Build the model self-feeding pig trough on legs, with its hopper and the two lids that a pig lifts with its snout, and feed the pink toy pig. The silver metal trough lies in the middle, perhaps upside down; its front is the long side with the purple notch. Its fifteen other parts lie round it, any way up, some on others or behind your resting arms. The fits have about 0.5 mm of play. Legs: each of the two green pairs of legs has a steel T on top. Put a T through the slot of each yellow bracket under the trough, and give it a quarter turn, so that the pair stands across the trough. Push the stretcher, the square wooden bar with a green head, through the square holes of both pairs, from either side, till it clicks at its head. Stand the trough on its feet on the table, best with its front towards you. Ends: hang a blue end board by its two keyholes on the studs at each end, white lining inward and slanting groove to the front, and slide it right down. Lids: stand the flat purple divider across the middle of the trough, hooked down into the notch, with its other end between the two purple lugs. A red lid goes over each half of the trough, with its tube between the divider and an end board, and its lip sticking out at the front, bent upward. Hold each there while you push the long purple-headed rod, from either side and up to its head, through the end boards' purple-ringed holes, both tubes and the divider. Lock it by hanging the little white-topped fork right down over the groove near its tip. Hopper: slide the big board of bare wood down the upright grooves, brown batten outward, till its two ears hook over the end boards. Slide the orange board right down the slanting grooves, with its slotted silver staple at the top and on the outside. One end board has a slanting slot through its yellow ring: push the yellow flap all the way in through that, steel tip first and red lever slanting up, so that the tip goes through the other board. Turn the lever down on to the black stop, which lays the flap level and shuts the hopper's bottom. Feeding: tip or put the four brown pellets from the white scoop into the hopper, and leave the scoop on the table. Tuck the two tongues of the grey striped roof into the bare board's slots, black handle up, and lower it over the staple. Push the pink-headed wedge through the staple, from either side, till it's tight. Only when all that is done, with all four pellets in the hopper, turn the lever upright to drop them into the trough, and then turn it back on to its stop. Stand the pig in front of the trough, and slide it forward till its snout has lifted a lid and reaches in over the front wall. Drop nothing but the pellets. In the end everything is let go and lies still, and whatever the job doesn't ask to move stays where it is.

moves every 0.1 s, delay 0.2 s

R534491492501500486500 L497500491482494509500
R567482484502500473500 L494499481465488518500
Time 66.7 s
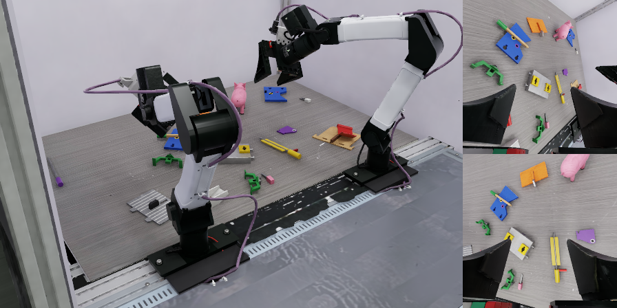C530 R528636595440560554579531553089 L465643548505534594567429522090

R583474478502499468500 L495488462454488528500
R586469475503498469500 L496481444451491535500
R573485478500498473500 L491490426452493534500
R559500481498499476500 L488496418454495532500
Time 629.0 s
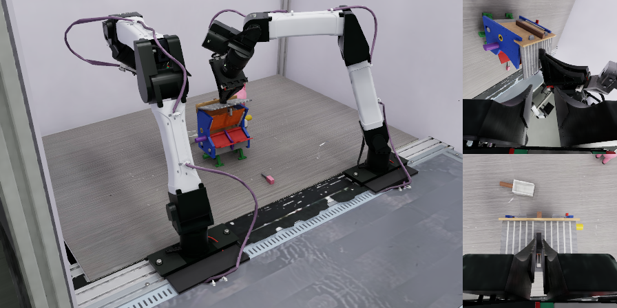C530 R495639570466574558586500550008 L471627560564560548535422551035

R499497500511501508493
R500497498511501507493
R500497499511501507493
R500497499511501507493
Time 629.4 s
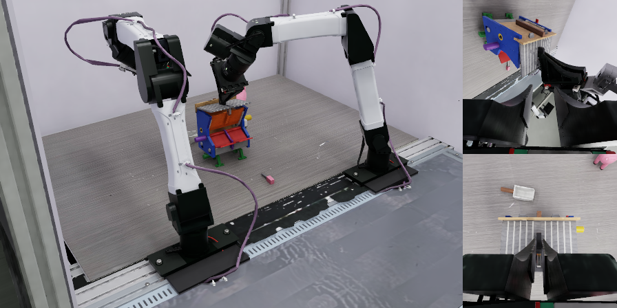C530 R495640570463567564587501550008 L471627560564560548535422551035

R500497498510500508493
R502498497509500506493
R503500496507499505493
R504501495506499503493
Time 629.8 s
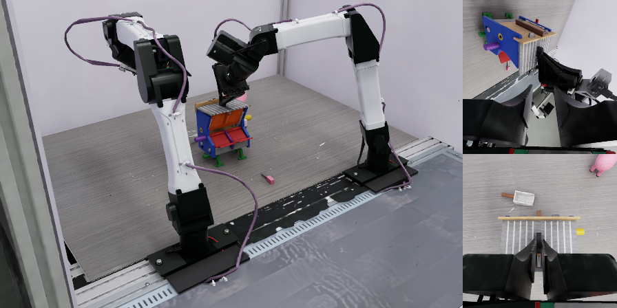C530 R495641570460560569587501549008 L471627560564560548535422551035

R504500496505499502493
R504500497504499501493
R503500497
R503499497
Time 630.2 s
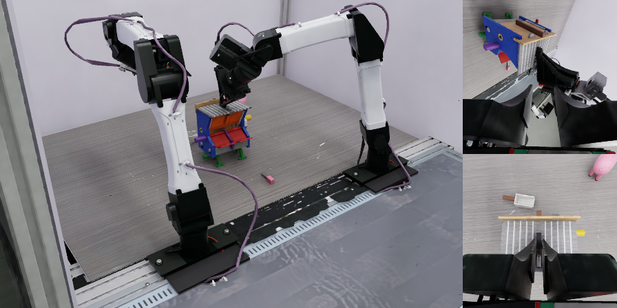C530 R495642569459556571587501550008 L471627560564560548535422551035

R503499497
R503499497
R503499497
R502499498
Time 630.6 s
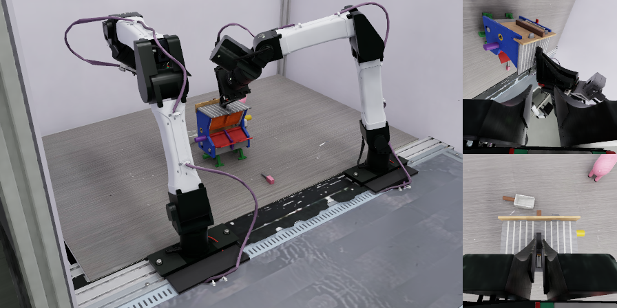C530 R495642569458555572587501550008 L471627560564560548535422551035

hold
hold
hold
hold
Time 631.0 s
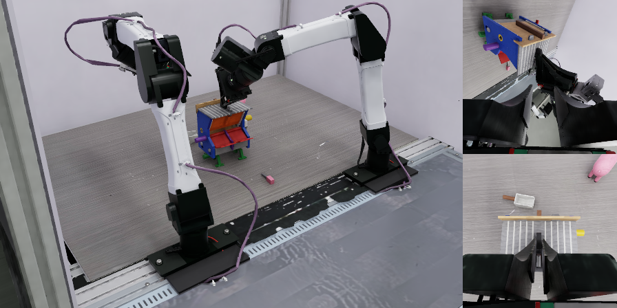C530 R496642568458555572586500550008 L471627560564560548535422551035

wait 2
R501499501500500500532 L502497499
R501499501500500500532 L503494498501500501500
R502493499499501501528 L502494498
R502486498499502502500 L502495498
R507483494499503501500 L502495498
R511480490500503500500 L501495498
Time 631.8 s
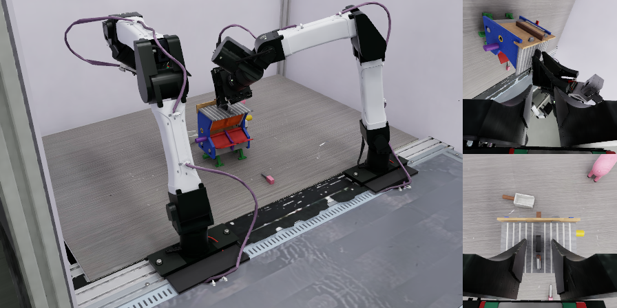C530 R496642568458555572586500550038 L471627560564560548535422551035

R515475483499503501500 L501495498
R518472479498502501500 L501495498
R521485474493501501500 L501495498
R523499471489501500500 L501495498
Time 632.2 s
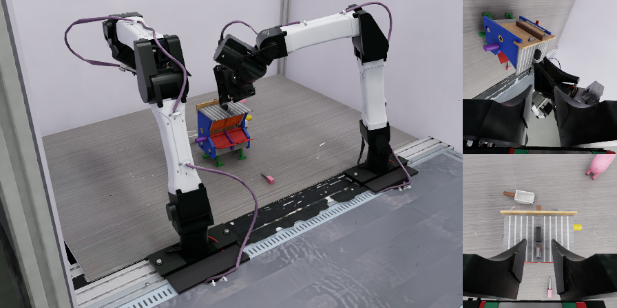C530 R499637563458556571586500551038 L471627560564560548535422551035

R526514469485500499500 L501495498
R521520475486500497500 L502495498
R522526471485500495500 L502495498
R521526467483500496500 L501497499
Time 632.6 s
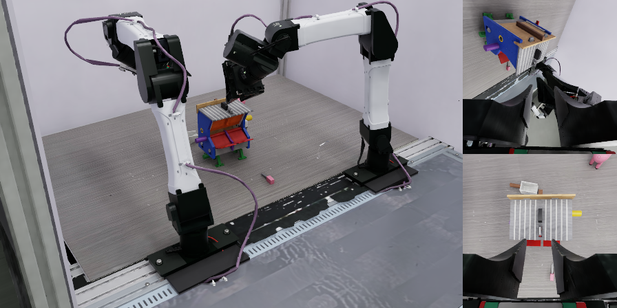C530 R505636555456560566585507551038 L471626560564560548535422551035

R523526465483500496500
R526530464483500494500
R526531466484502493500
R528536466484503492500
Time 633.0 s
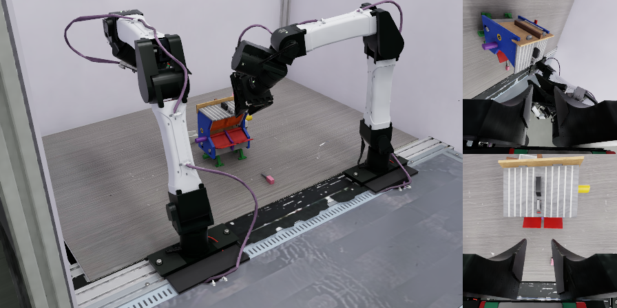C530 R510642546456569558585511552038 L471625559563560549536421550035

R524531473487503492500
R524533476489503491500
R523534479490504490500
R526541478491503487500
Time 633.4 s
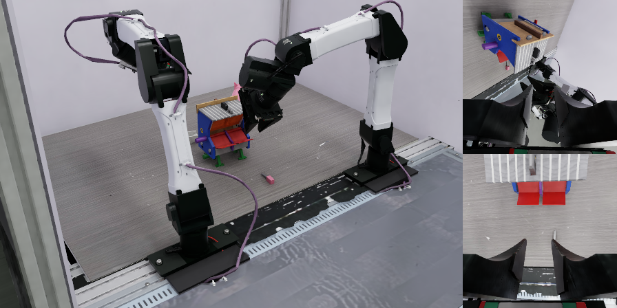C530 R516650538460576551586512550038 L471625559563560549535421550035

R521533482493503489500
R522534484494503488500
R524536485495504487500
R522533488495504488500
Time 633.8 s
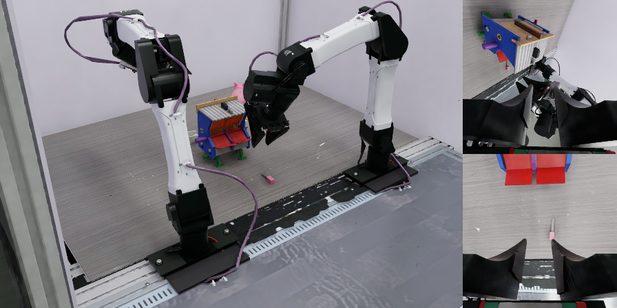C530 R521657533464581547587510549038 L471625559563560549535421550035

R519533487495504490500
R515530487495504492500
R512525489496503493500
R511525490496503493500
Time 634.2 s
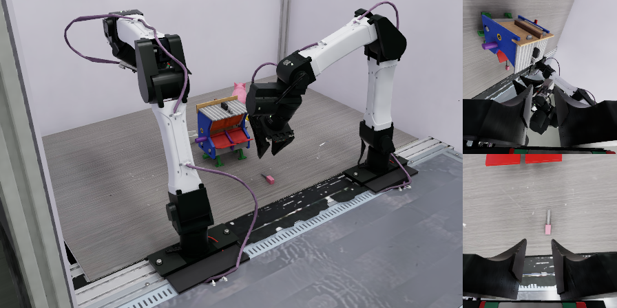C530 R525664531470584546588506547038 L471625559563560549535421550035

R510524492497503493500
R511525493498503493500
R510522494498502493500
R508519497498502494500
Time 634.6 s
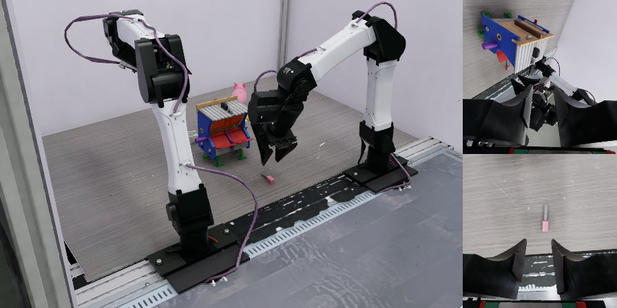C530 R527668529473585545589504546038 L471625559563560549535421551035

R506516500498502495500
R505516503498501495500
R504517505499501494500
R504516506499501494500
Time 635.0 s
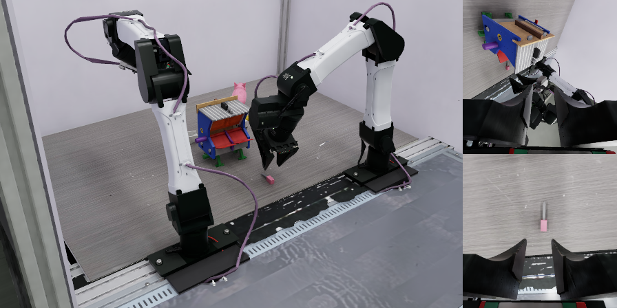C530 R528671529473585545589504546038 L471625559563560549535421551035

R503514505499501494500
R505514504499501494500
R506513503499501494500
R506512502499501494500
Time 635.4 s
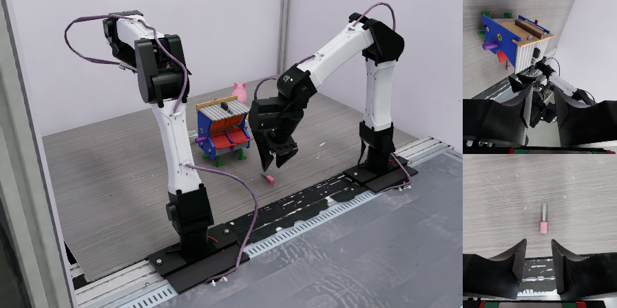C530 R527672530472585545589504546038 L471625559563560549535421551035

R506511502499501494500
R506510502499501494500
R505510502499501494500
R504507501499501496500
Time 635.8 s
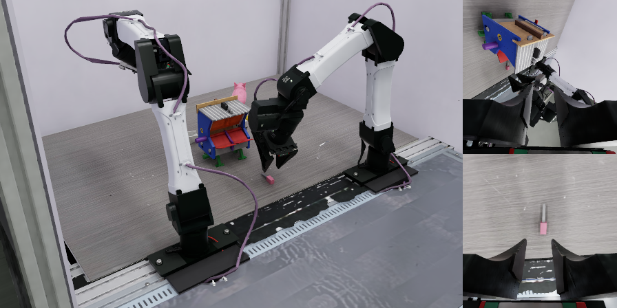C530 R528673530474585545589503546038 L471625559563560549535421551035

R503503500
hold
hold
hold
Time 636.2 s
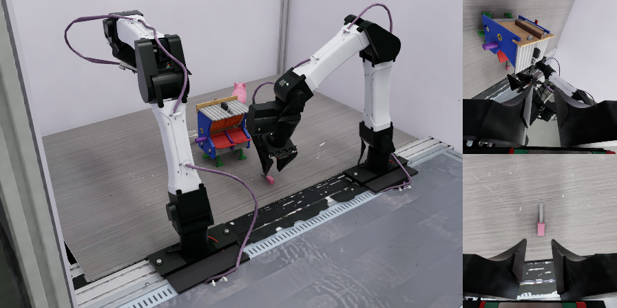C530 R528675530477587544589501546038 L471625559563560549535421551035

R501498501
R501498501
hold
hold
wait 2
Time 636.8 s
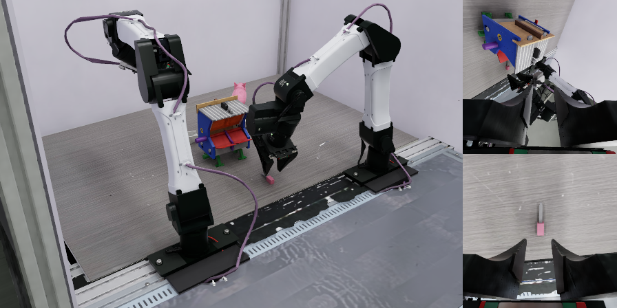C530 R529675530477587544589500546038 L471625559563560549535421551035

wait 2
R499498500
R499499500
R499499500
R499499500
R499498500
R496505502
R494510504500500503500
R492514506500499503500
R493515506500499503500
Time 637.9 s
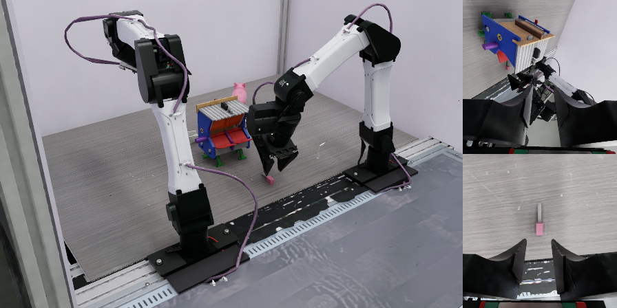C530 R529676530477587544589500545038 L471625559563560549535421551035

R492513505
R493512504
R494513504500499501500
R496513505
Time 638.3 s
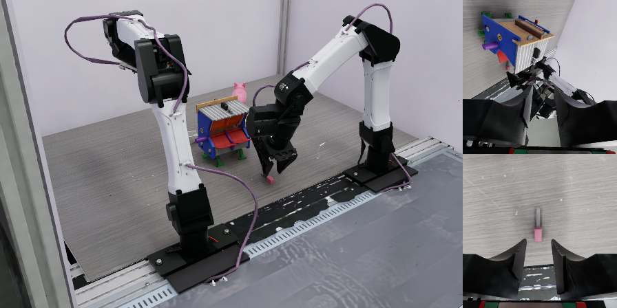C530 R528679532476587544589501545038 L471625559563560549535421551035

R496514506501500499500
R498514505
R498513504
R499512503
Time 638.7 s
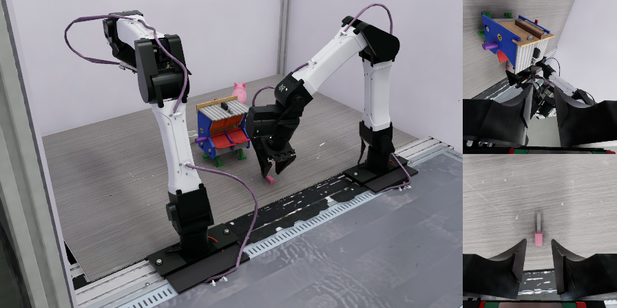C530 R528680534476587544589502545038 L471625559563560549535421551035

R499511502
R499510502
R500510501
R500510501
